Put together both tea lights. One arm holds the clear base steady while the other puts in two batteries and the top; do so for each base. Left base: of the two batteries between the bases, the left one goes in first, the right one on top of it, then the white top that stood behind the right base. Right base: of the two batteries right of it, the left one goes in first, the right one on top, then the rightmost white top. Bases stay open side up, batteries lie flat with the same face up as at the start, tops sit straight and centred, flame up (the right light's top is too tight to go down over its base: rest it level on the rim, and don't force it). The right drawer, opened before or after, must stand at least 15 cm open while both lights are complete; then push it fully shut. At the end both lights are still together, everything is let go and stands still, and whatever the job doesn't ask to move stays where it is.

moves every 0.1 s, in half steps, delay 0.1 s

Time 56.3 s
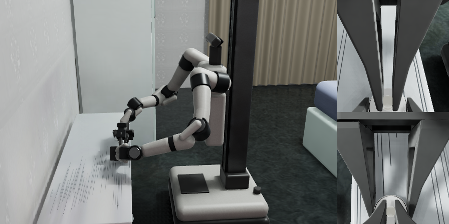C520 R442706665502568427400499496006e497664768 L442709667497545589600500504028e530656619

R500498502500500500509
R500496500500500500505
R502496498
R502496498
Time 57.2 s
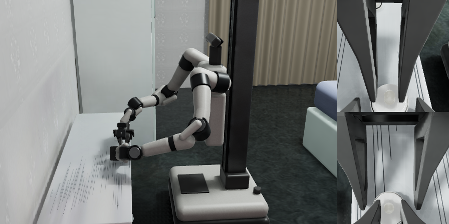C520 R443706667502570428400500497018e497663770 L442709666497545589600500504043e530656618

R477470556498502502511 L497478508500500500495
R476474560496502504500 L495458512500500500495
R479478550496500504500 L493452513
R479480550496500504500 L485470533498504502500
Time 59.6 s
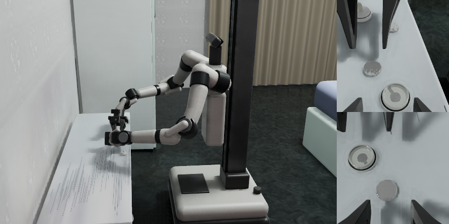C520 R429707714497568426400501505031e507657795 L433704698504544590600500496039e517660630

R498492482 L502506502
R496490484 L502506500
R496486484 L502504500
R498486484 L502504500
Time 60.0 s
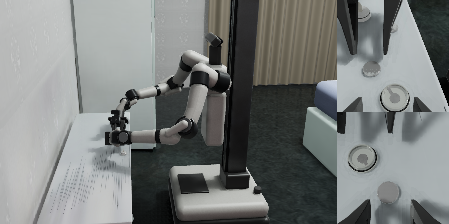C520 R429708713497568426400501505031e507658794 L433705698504544590600500496039e517660631

R498486484 L502504500
R497484486
R497486488
R499492494
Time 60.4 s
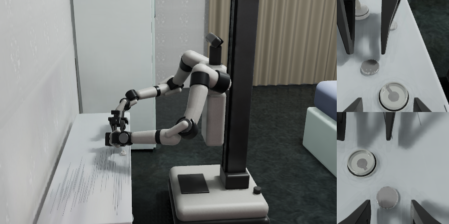C520 R429708712497567426400500504031e507658794 L434706698504545589600500496039e517660631

R498492496
R498494500
R498496500
R500496500
R500496500
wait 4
R500504496 L501504506
R503510492 L505512514
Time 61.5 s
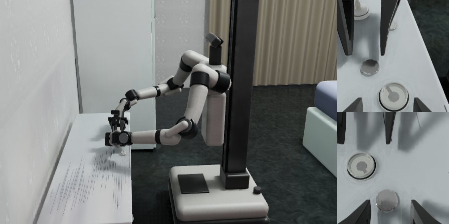C520 R428707712497567426400500504031e506658794 L433706698504545589600500496039e517661631

R505510486 L508516517
R509514487 L509516515
R507514493 L503510508
R505512494 L503506508
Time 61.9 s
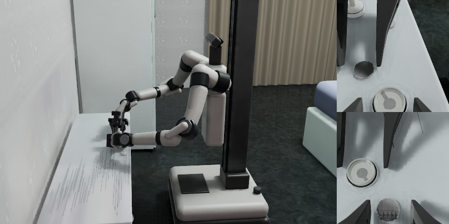C520 R429708709496566425400499504031e506659793 L435709701504545589600500496039e518662632

R504508496 L501502506
R504508496
R504508498
R502508498
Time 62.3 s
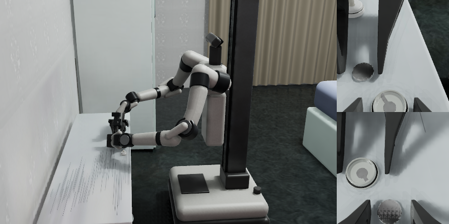C520 R429709709496566425400499504031e506660792 L435709702504545589600500496039e517662632

R504508498500500498484 L502500500498502500485
R504506498500500498484 L502500498498502500485
R504506500500502498490 L502500498498500500491
R504506500
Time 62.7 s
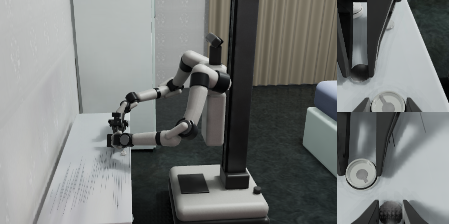C520 R429710709496566425400499504018e506660792 L435709702504545589600500495028e517662633

R504506500
R504504500
R504498500 L500498498500500500506
R504492500
R504488500
R502484502
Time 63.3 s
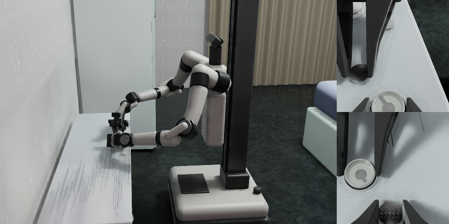C520 R429710709496566425400499505018e506660792 L435709702504545589600501495028e517662632

R502480502
R500480500
R498484500
R496488502
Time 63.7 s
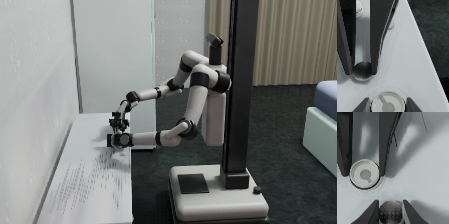C520 R430709709496567426400500505018e507660793 L435709702504545589600501495028e517662632

R496488502
R496486502
R496488502
R496488502
R498490500
R498492500
R500494500
hold
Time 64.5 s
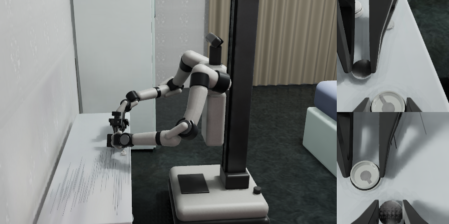C520 R430708709496567426400500505018e507659793 L435709702504545589600501495028e517662632

hold
R502476500
R506454501
R528448503
R548460506
R537486508
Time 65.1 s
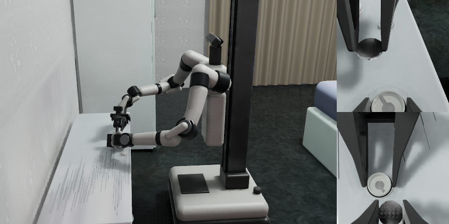C520 R433700708496566425400499504018e508656796 L435709702504545589600501495028e517662632

R537506512
R539508510
R534504505
R507510493
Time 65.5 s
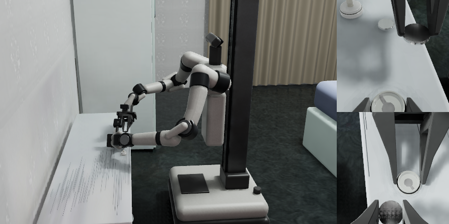C520 R441699709497566425400499504018e512655801 L435709702504545589600501495028e517662632

R489514485
R488510477
R490510483
R489506487
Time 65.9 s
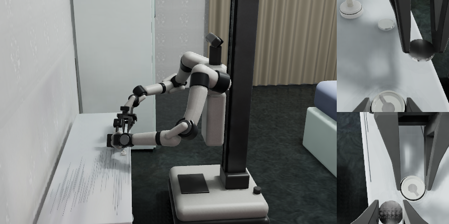C520 R441701707497566425400500504018e511656799 L435709702504545589600501495028e517662632

R491506487
R491506485
R493506485
R493506487
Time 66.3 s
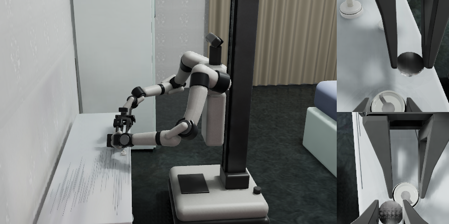C520 R439702705496566425400499505018e510657797 L435709702504545589600501495028e517662632

R497504494
R498502496
hold
hold
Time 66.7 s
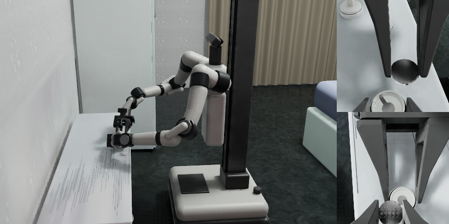C520 R438702704496566425400499505018e509658796 L435709702504545589600501495028e517662632

hold
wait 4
R496504496
R491508491
R491506487
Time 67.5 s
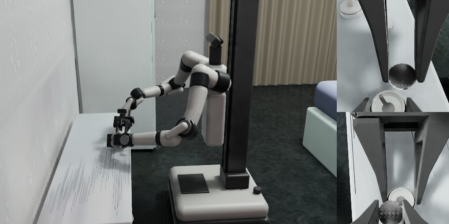C520 R437704703496567426400500506018e508659795 L435709702504545589600501495028e517662632

R493500485
R495496489
R495500491
R495502489
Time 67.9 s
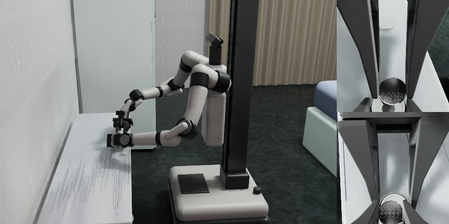C520 R436705702495567426400500506018e507660793 L435709702504545589600501495028e517662632

R495502489
R499496492
R500494496
R502494496
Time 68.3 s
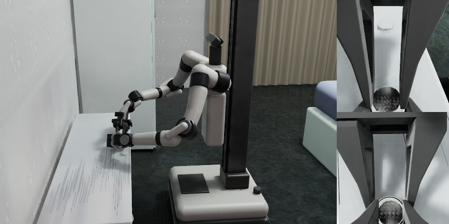C520 R435706701495567426400500506018e507660792 L435709702504545589600501495028e517662632

R502494498
R502494498
R500494498
R500496498
R500496498
hold
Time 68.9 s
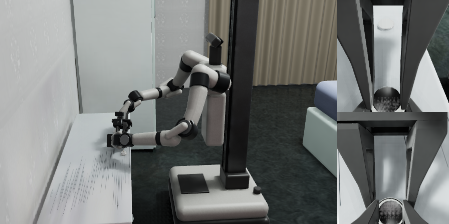C520 R435705700496566425400500505018e506660792 L435709702504545589600501495028e517662632

hold
R500498500500498500505
R500498500500498500505
hold
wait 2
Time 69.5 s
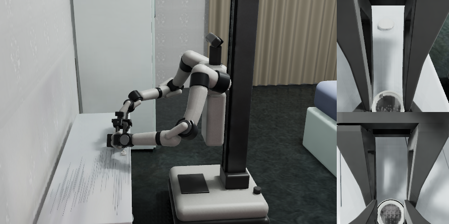C520 R435705700496566425400500504021e506660792 L435709702504545589600501495028e517662632

hold
R502486522
R504472541
R508478567502502500511
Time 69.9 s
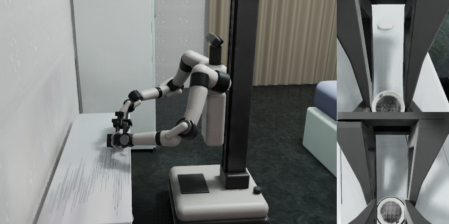C520 R435705702497567425400500504022e507659793 L435709702504545589600501495028e517662632

R511488575500500502510
R517502572500500498506
R521508572
R520500570
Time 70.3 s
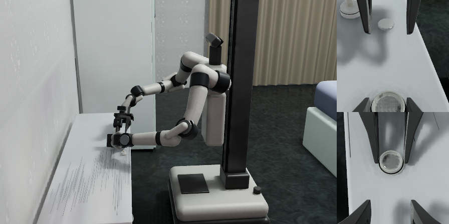C520 R436703716495567426400499505031e512654801 L435709702504545589600501495028e517662632

R516498566
R515502560
R518498544
R513498537
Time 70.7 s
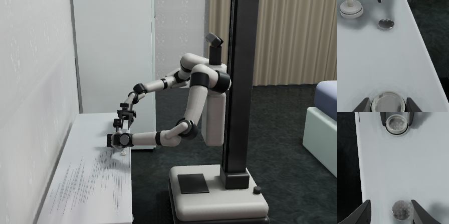C520 R438703728495567426400499505031e517650808 L435709702504545589600501495028e517662632

R510498521
R504504502
R497508492
R495508486
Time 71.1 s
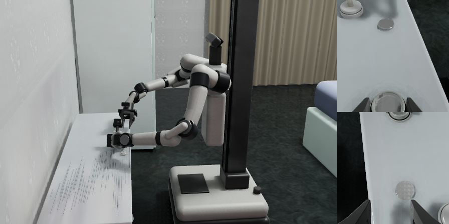C520 R439703731496567426400499505031e519649809 L435709702504545589600501495028e517662632

R499508490
R499504490
R495506493
R495506491
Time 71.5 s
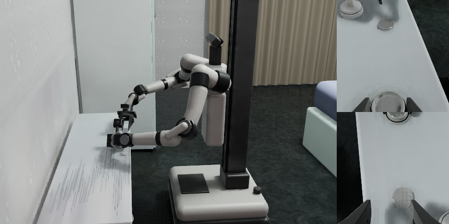C520 R438705729496567426400499505031e518651808 L435709702504545589600501495028e517662632

R497504492
R499500492
R500498496
R500496496
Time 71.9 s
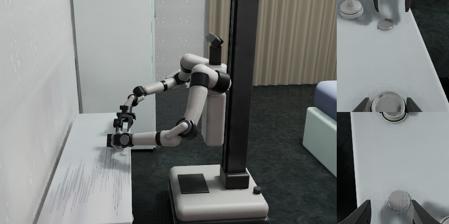C520 R437707728496567426400499505031e517653806 L435709702504545589600501495028e517662632

R500496498
R502496498
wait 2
R498504496
R495510493
R493512491
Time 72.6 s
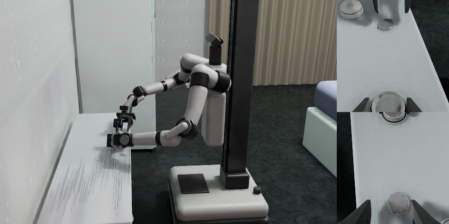C520 R437707728496567425400499505031e517653806 L435709702504545589600501495028e517662632

R491510491
R491506493
R495504493
R496502498
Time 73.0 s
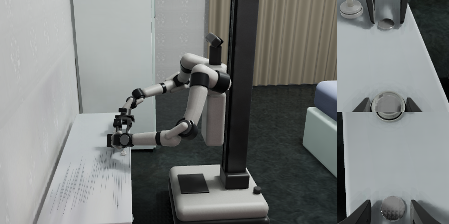C520 R436710726496566425400499505031e516655804 L435709702504545589600501495028e517662632

R500504500
R500506500
R500508500
R500508502502500500484
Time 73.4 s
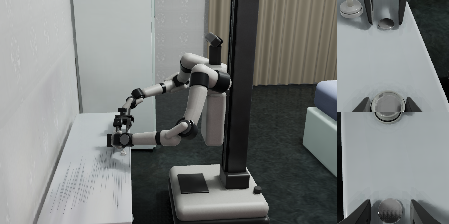C520 R435710726496566425400499504031e515655804 L435709702504545589600501495028e517662632

R502506502502500500484
R502506502502502498490
R500506504
R502506502
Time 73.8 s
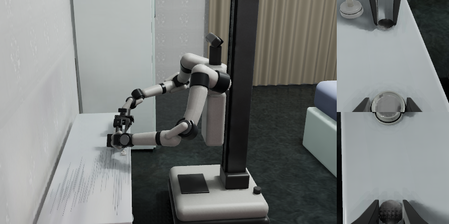C520 R435710726496566425400498503018e515655803 L435709702504545589600501495028e517662632

R502506502
R502490502
R502474502
R502476502
R498484502
R496486500
